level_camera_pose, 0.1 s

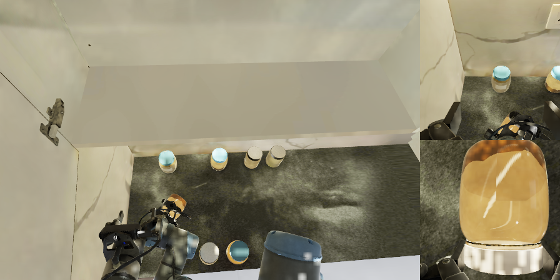R -158 1067 230, 3 93 38, 85 18 -49, 76. L -188 690 164, -7 55 83, 100 0 8, 87. Camera 1109, 3 86 51, 100 -3 0
R461767308503593538585518451076 L453672291493555583600500508087

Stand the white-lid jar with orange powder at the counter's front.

R464759309497595530583519448057
